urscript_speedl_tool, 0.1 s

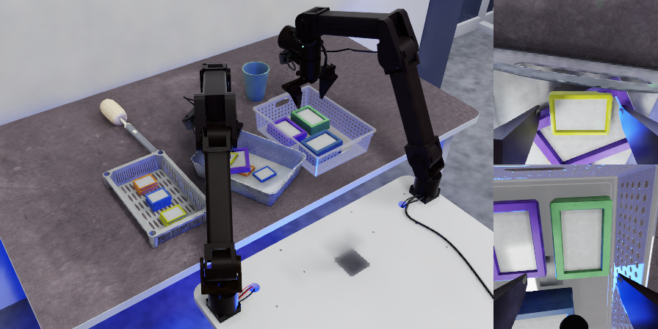R 179 850 1312, 7 100 4, 84 -8 53, 80. L -54 926 1155, 12 99 -7, 39 2 92, 71. Camera 955, 0 64 77, 100 0 0

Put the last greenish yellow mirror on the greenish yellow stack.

speedl(in_tool([-0.019, -0.094, -0.012, 0.07, 0.02, 0.15]), a=5) # right
rq_move(29) # right
speedl(in_tool([0.002, 0.005, 0.005, -0.02, 0.00, 0.05]), a=5) # left
rq_move(115) # left
